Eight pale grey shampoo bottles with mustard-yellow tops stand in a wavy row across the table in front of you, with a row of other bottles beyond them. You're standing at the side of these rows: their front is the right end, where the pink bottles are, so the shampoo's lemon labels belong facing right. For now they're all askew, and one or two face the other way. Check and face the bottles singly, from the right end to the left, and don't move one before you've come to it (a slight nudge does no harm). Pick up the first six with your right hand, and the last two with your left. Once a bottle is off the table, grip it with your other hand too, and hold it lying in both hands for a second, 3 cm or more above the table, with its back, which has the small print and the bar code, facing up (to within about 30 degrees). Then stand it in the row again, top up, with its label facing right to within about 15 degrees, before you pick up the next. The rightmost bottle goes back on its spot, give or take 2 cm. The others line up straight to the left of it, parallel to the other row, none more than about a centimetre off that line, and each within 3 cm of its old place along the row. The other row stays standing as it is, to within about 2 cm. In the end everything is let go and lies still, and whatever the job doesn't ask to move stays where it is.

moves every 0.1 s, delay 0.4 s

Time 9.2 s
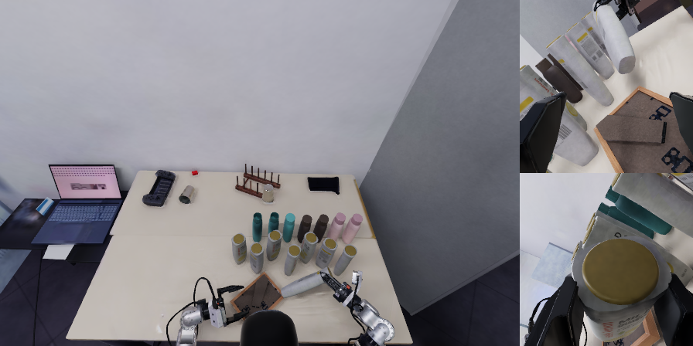C546 R554714334432501573535589531042e569725270 L492721315596501529523558422077e449727256

R481500496501498514490e492504485
R478499495501497516490
R482493497503497513490
R486494497503498511490
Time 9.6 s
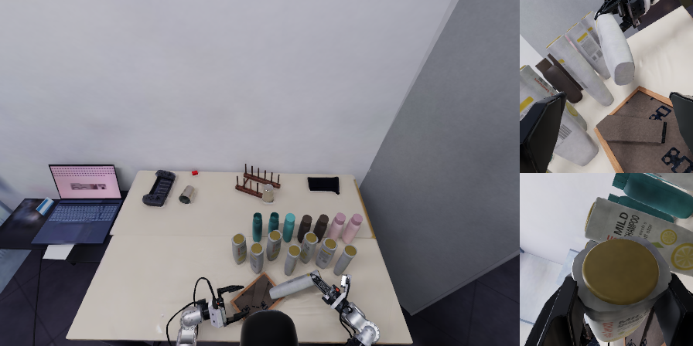C546 R547717334432493573520594528042e563728266 L492721315596501529523558422077e449727256

R488495496502498510490
R489496496502498509490
R490496496502498509490
R490496497501499509490
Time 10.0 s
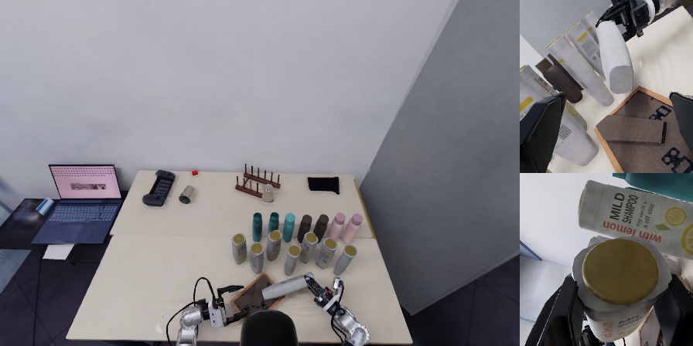C546 R541719334432485572506596527042e560730263 L492721315596501529523558422077e449727256

R491497497501499509490
R491497497501498509490e496501494
R493496497502498507490e499500495
R495494497502498505490
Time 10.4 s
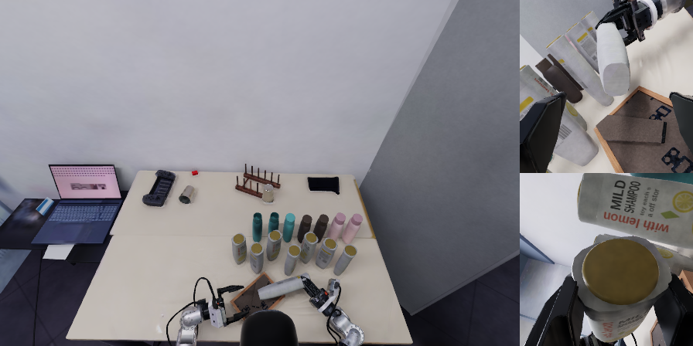C546 R537720333433480572499597526042e557730262 L492721315596501529523558422077e449727256

R497492497503499504490
R498492497503499504490
R498492497503499504490
R497492497503499504490
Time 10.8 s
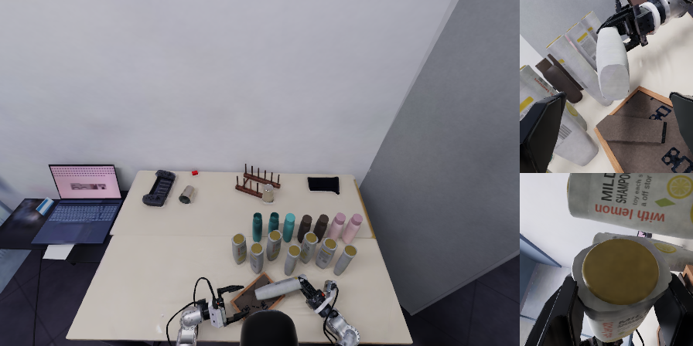C546 R536721333434479572494597524042e556731261 L492721315596501529523558422077e449727256

R498493497503499503490
R499495498
R499497499
hold
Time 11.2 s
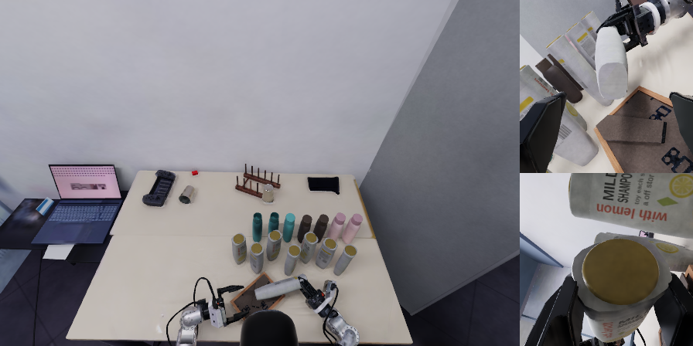C546 R535720333434477571492597525042e556731261 L492721315596501529523558422077e449727256

hold
hold
hold
L514499505
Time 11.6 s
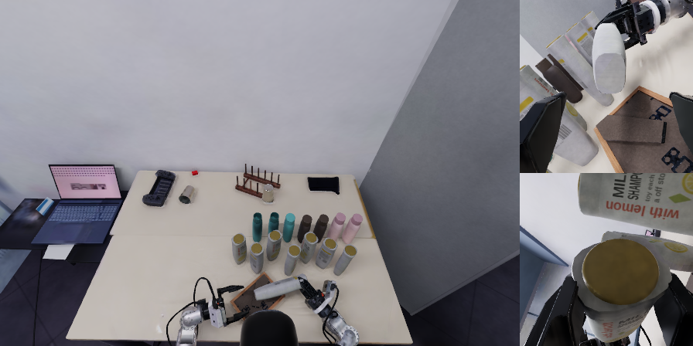C546 R535719332434474570491596526042e555731261 L492721315596501529523558422077e449727257

L528498510499501500500
L532499510
L534501509
L533501509498501500500
L531500508
L521501505
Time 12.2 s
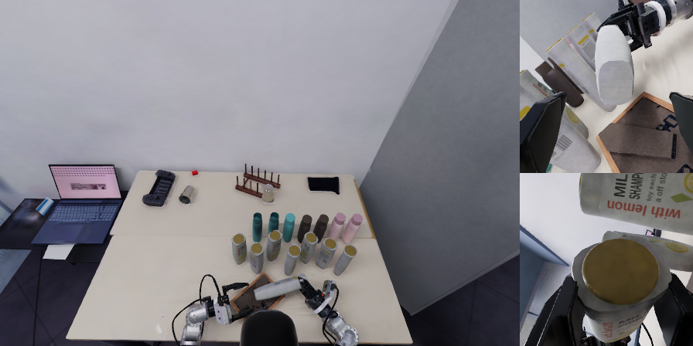C546 R535719332434474570491596526042e555731261 L499720318596501529523558422077e452728259

L518501503499501500478
L516500503499501500478
L516500503500501500489
L511501502
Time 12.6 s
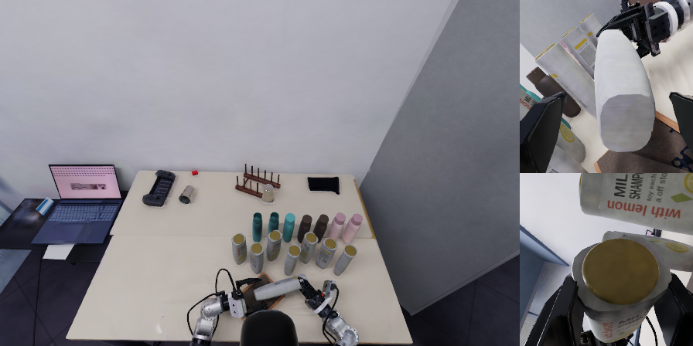C546 R535719332434474570491596526042e555731261 L509721321596501528523557421077e456730264

L509501501
L505500501499500499460
L503500500499500499460
L502499500500500500474
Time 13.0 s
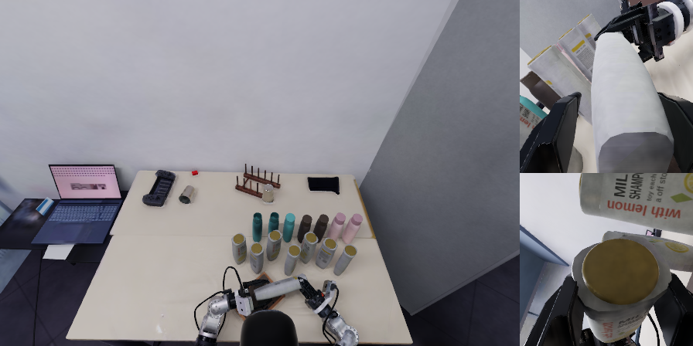C546 R535719332434474570491596526042e555731261 L514721322596501528522557421056e458731265

L502499500500500499477
L502499500500500500477
L502499500500500499477
R500500500500500500522
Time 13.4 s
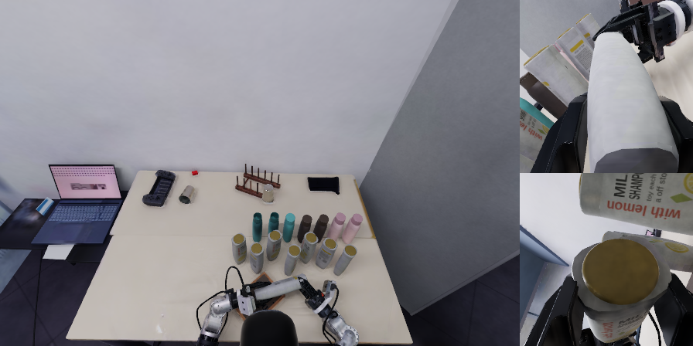C546 R535719332434474571491596526042e555731261 L514721323596501528522557421039e459731266

R500500500500500500522
R500501500499500499516
R500503501 L501496499
R500503501 L500496499
R501503501 L500496499
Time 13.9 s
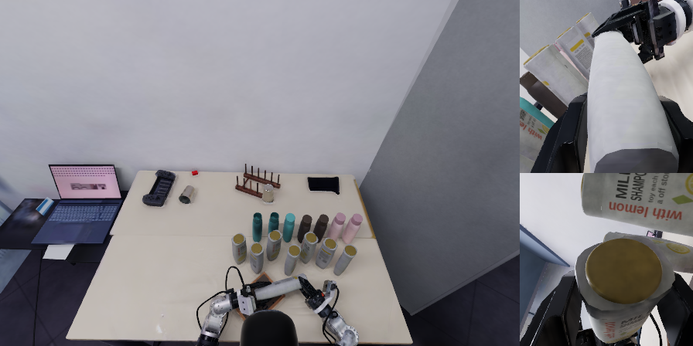C546 R535718332434473570490596528061e555731261 L515722323596503528522556420039e459731266

R501502500 L500497499
R500505501499500500519 L500497500512500503490
R500507501500500500519 L500498500524500506490
R499510501499500500509 L500500501531500509490
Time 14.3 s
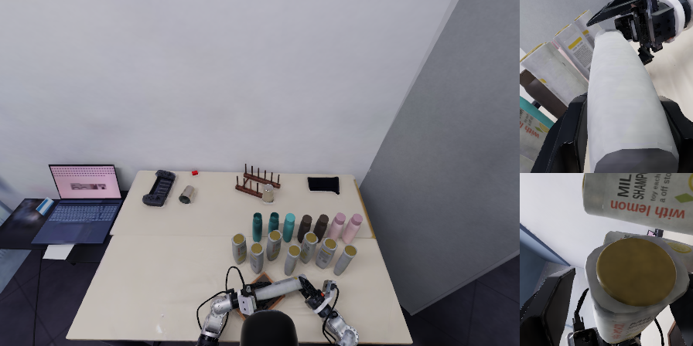C546 R535718332434474570490596527062e555731261 L515722323596502528522556420039e459731266

R499507502 L499502502538499511490
R499504502 L499501502544499512490
R498502502 L498502501548499514490
R498501502 L499502500549500514490
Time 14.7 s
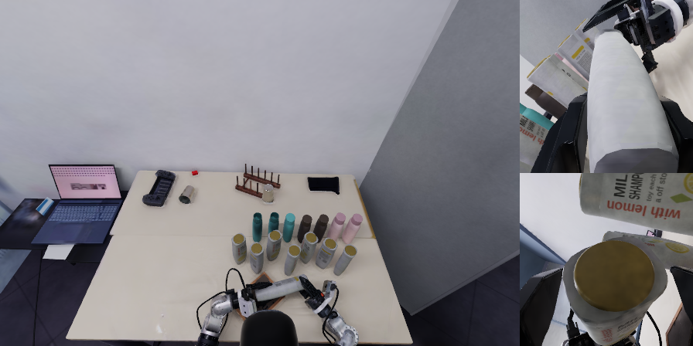C546 R535720332434474570491596527080e555731261 L515721322596501527517573434039e459731267

R498501502 L499503501549499514490
R498501503500501500500 L498504502548499514490
R499501502 L496507502529498510490e508500505
R499501501 L495508504511498507490e496499501
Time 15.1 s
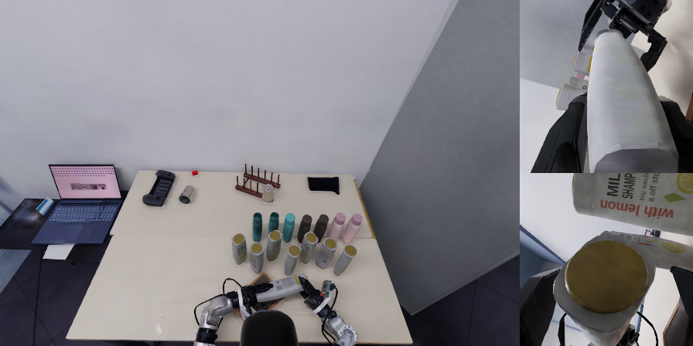C546 R534720333434474570491596527080e555731261 L515720322596501527505597477039e460730270

L496505505501498502490
L501496504
L500497503
L500497503
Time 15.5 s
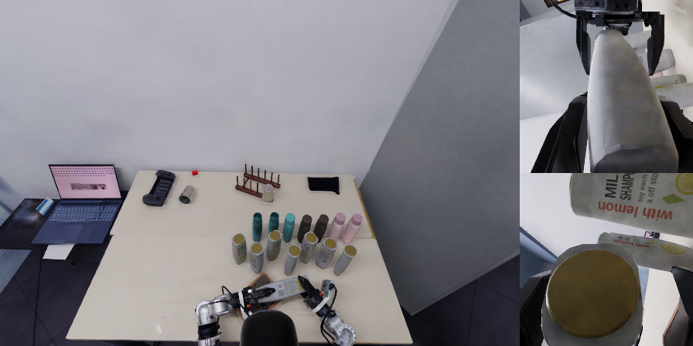C546 R534721333434474571491596526080e555731261 L514722322596504527488596526039e466731274

L500497503
L500498502
hold
hold
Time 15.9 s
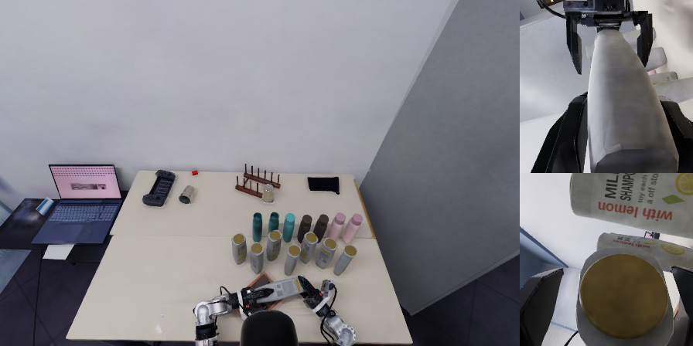C546 R534721333435474571491596527080e555731261 L515722322596503527490596527039e465731274

hold
hold
R501500498500500500479
R503500496500500500479
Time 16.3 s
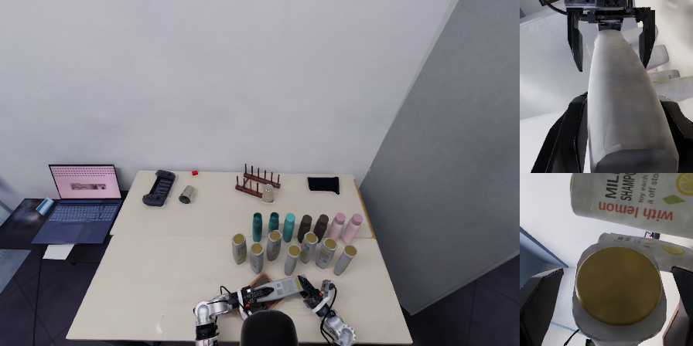C546 R534721333435474571491596527080e554731261 L515721323596502528491596526039e465731274

R502500496500500500460
R501499498501499500460 Le494499499
R501498499501500500467 Le494499499
R500501500500500500479
R500501500500500500479
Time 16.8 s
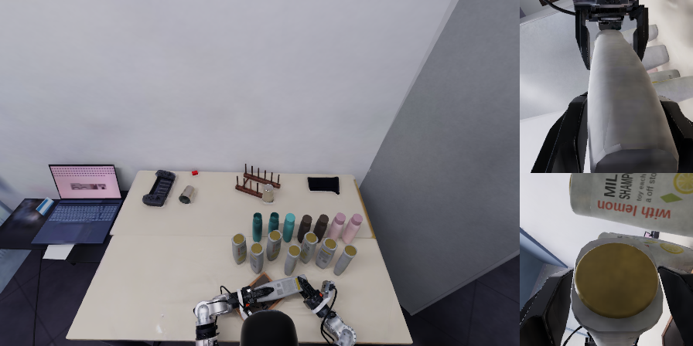C546 R534721332435475571491596526047e555731261 L515721323596502528491596526039e464731274

R500501500500500500479
hold
hold
hold
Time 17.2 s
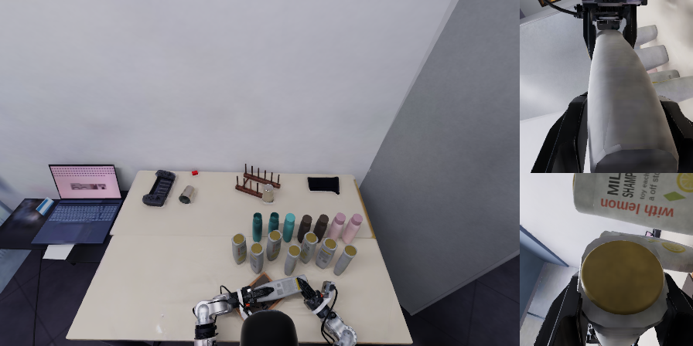C546 R534721332435474571491596527036e555731260 L515721323596502527490596527039e463730274

hold
hold
hold
hold
